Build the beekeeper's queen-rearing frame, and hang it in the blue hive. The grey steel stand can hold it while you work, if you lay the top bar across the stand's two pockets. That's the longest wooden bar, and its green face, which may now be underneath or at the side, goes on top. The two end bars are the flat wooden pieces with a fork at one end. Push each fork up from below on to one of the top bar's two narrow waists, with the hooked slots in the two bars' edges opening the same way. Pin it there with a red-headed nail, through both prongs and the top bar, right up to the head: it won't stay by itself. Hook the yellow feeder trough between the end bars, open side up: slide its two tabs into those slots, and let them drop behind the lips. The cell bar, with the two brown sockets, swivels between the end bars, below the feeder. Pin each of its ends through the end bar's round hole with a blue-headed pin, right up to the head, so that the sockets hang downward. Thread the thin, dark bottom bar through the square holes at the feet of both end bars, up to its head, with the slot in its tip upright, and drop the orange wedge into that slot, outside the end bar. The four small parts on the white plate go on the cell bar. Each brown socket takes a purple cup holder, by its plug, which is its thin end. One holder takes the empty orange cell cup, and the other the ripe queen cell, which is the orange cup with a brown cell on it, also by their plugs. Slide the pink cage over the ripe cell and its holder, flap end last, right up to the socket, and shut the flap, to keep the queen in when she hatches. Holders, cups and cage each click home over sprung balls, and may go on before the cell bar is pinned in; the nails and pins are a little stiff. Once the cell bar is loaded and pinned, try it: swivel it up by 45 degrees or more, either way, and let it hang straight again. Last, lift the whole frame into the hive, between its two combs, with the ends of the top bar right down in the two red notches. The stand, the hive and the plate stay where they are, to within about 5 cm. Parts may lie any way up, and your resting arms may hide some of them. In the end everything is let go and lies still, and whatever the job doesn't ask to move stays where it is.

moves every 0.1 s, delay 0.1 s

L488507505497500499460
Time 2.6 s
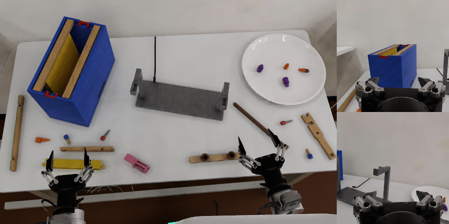C566 R560722333477519595596491525090e585690173 L427721320487517598599506513090e437687160

L476514511493500499460
L469514514493500500460e469503516
L470514514493501499470e468502517
L470516514492501500482
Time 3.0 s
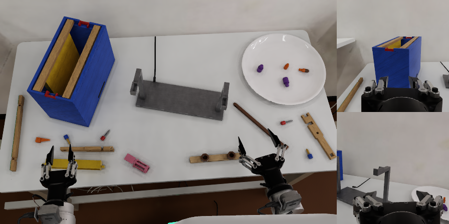C566 R560722333477519595596491525090e585690173 L419727323488526596599504512044e430688164

L470514513493500500492
L470514514493500499500
L469516514492500499500
L469515514493500500500
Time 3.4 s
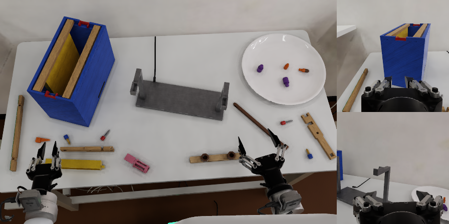C566 R560722333477519595596491525090e585690173 L407734328489537592599503510031e422690171

L469515513493500499500
L469517513492500499500
L469515514493500500500
L469515514493500499500
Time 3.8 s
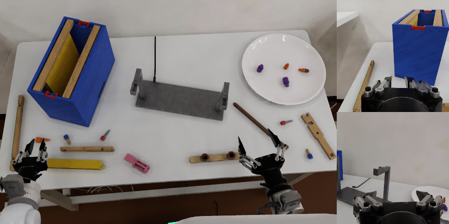C566 R560722333477519595596491525090e585690173 L396741333491548587600503509031e414691179

L468516513492500499500
L468515514492500499500
L469515514492500499500
L469516513492500499500e473490527
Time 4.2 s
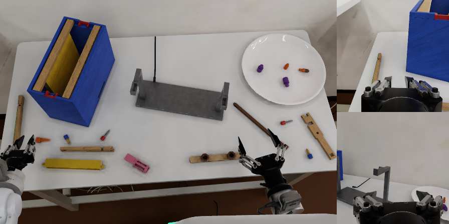C566 R560722333477519595596491525090e585690173 L384747338492558581600502508031e406691188

L472515512493500499500e473488525
L481511507495500500500
L486510505496500499500
L487510506496500499500
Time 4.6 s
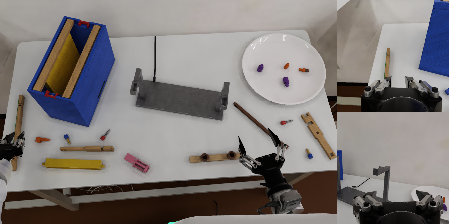C566 R560722333477519595596491525090e585690173 L374752342493564576600501508031e397688197

L485507507497499500500e483488515
L489506505497500500500e483486512
L490506503497501500500
L492505503
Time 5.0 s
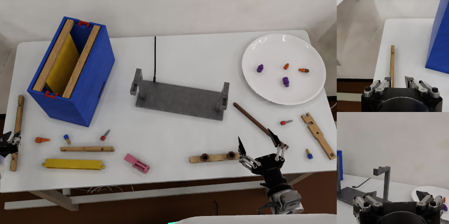C566 R560722333477519595596491525090e585690173 L370755344494568573600500508031e392684202

L492504503498499500500
L493503503e488488508
L494502504499500500500e486485509
L493504501
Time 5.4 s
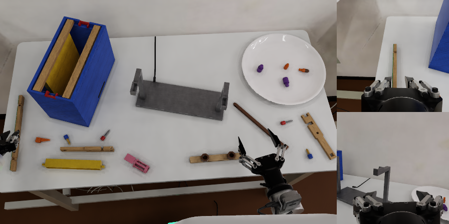C566 R560722333477519595596491525090e585690173 L367756345494569572600499509031e390683204

L497503501
hold
hold
hold
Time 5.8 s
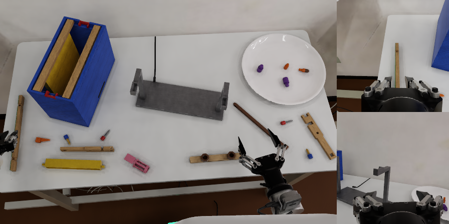C566 R560722333477519595596491525090e585690173 L366757345494570571600500508031e388681206

hold
L499509502499500500500
L498517503
L498518503
L499516503e498499509
L499512504e497498509
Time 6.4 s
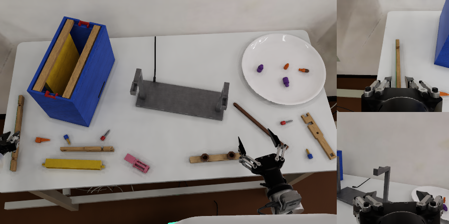C566 R560722333477519595596491525090e585690173 L366763346495570571600499508031e389682209

L498510503
L498508503
L500507504
L500507504
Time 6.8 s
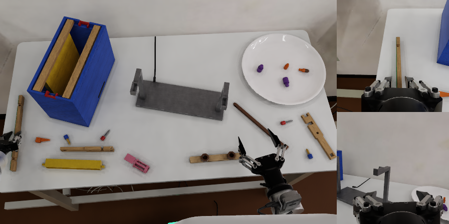C566 R560722333477519595596491525090e585690173 L365766348494571571600500508031e388682212

L500506505
L500506505e498498508
L500503503e497497505
hold
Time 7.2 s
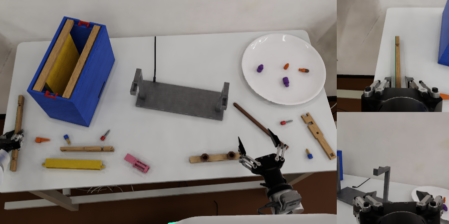C566 R560722333477519595596491525090e585690173 L365769350495570571600499508031e388683214

hold
hold
L499500500500500500469
L499500500500500500469
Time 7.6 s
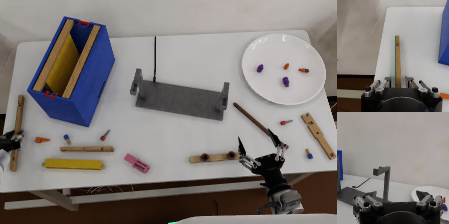C566 R560722333477519595596491525090e585690173 L365769350495571571600499508025e388683214

L500500500500500500481
L501499500500500500489
L501499500500500500489
L501500500500500500489
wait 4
L500485500
L500470500
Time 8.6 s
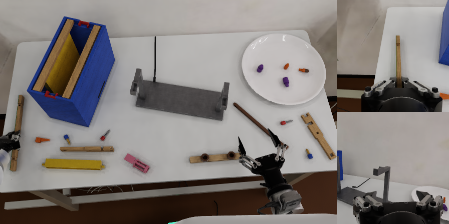C566 R560722333477519595596491525090e585690173 L365768349494571570600499508012e387682213

L501454496505504504490
L505448490508508507490
L508450481509509508490
L509448481510510509490
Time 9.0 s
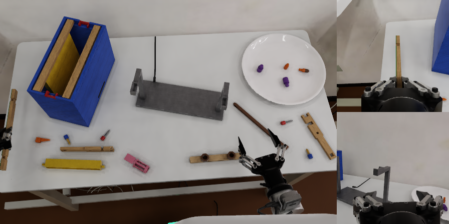C566 R560722333477519595596491525090e585690173 L365750346494565576600506502012e383673205

L509449480510510509490e488458467
L509448480510510509490
L512449481510511510490
L515451481511511510490
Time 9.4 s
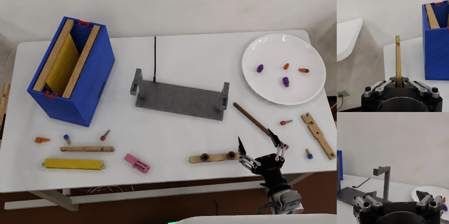C566 R560722333477519595596491525090e585690173 L368729339497553585597520490012e379658191

L521458485511510510490
L527464488511510510490
L533473493510510508490
L533481496509509507490
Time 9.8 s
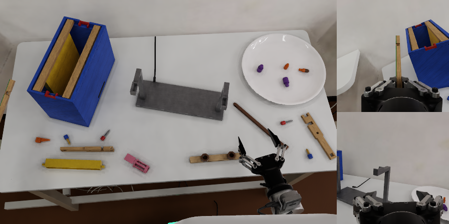C566 R560722333477519595596491525090e585690173 L379711334505537593590539479012e383653180

L528488498507507506490
L530493499506506506490
L534495501507507506490
L538496502507508505490
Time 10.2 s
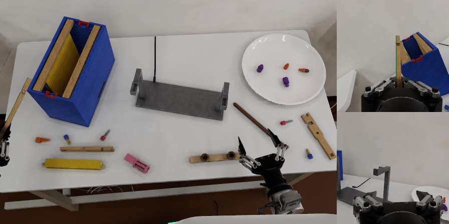C566 R560722333477519595596491525090e585690173 L390707334510529595584549476012e384654178

L536496502507507506490e502510503
L538495503508508506490e502511505
L538495503508507506490
L537496503507507506490
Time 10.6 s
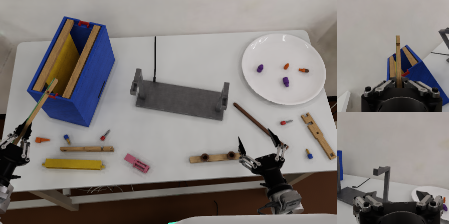C566 R560722333477519595596491525090e585690173 L404705335518520596575560473012e384657180

L539495503507508506490
L538495503508508506490
L538495503508508506490
L537497503507507506490
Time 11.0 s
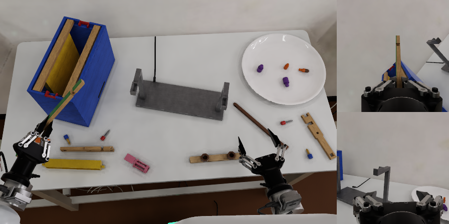C566 R560722333477519595596491525090e585690173 L420703337527512596565570473012e384661184

L537497504507507506490
L537497505507507506490
L536498506507508506490
L535500506507508506490
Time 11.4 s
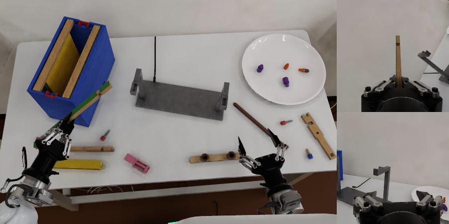C566 R560722333477519595596491525090e585690173 L437701339538505592553580474012e385667189

L520501504504504503490
L520502505504504503490
L529503508506506505490
L535502509506508505490
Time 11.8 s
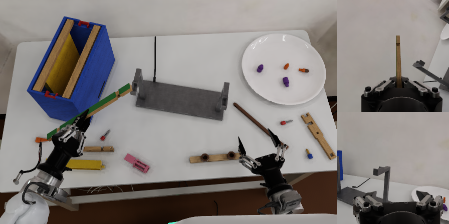C566 R560722333477519595596491525090e585690173 L447701341544502590547585476012e386672193

L521502506504505503490
L520503507504504504490
L528506510505506506490
L534506512506508506490
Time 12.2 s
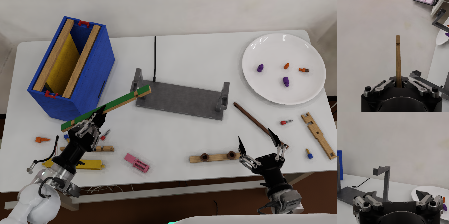C566 R560722333477519595596491525090e585690173 L458702344551499586538590478012e389679199

L520504508503505503490
L520506508503505503490
L528507510505507505490
L534507512505508506490
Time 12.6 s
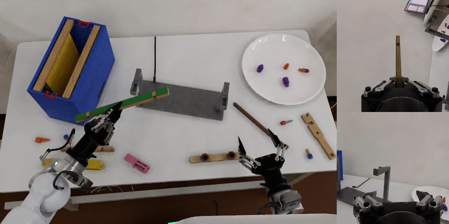C566 R560722333477519595596491525090e585690173 L469703348559497580530593481012e392686206

L520505508503504504490
L520504509503504503490
L528507510505507505490
L534506512506508506490
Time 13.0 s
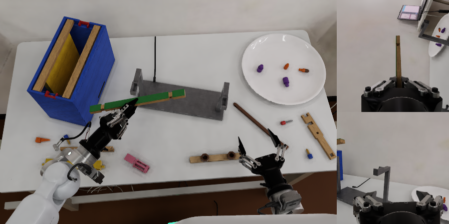C566 R560722333477519595596491525090e585690173 L479705351566496575522596485012e396691214

L519505509503504504490
L521505509503505504490
L529508510505507506490
L532506512505507505490
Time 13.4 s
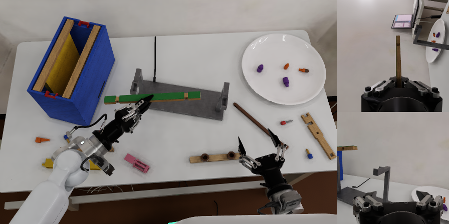C566 R560722333477519595596491525090e585690173 L492707356574497567512599491012e401695224

L520505508503505503490
L516504507503504503490
L516505507503504503490
L517503506502504502490
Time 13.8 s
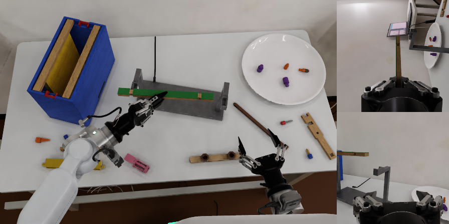C566 R560722333477519595596491525090e585690173 L499709358578498562508600494012e404698231

L513504505502503503490e500497516
L510503504502502502490e498495515
L508503504501502502490
L507504503501502502490
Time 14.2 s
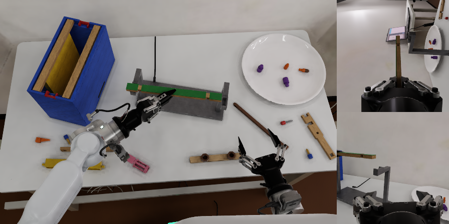C566 R560722333477519595596491525090e585690173 L504709360581498559505600497012e405697237

L507503503
L507503503501502501490
L507502503501502502490e498496511
L504501503e496494509
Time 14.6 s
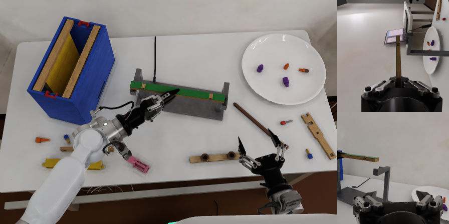C566 R560722333477519595596491525090e585690173 L507710361582499557503600498012e406697239

hold
hold
hold
hold
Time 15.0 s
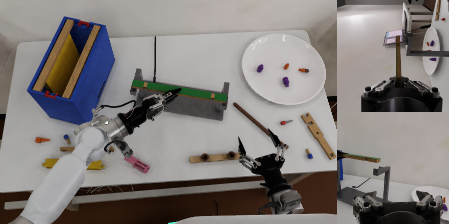C566 R560722333477519595596491525090e585690173 L508710361583499556502600499012e405696241

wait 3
L500503500501499501490
L501506500
L502506499
L502507499
L501507499500499501490
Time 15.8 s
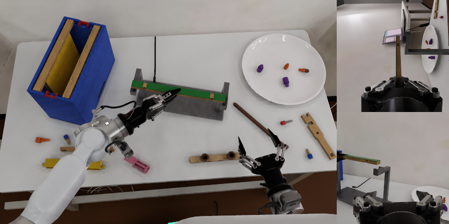C566 R560722333477519595596491525090e585690173 L508712362582499557501600500012e405696241

L501506499
L502506498e498498503
L503507499e499498504
L501506499
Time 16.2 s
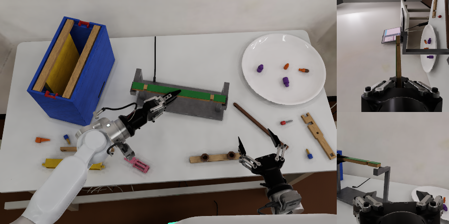C566 R560722333477519595596491525090e585690173 L508714362581500558500600500012e406696242

L500506500
L500507500
L500507500
L500506500
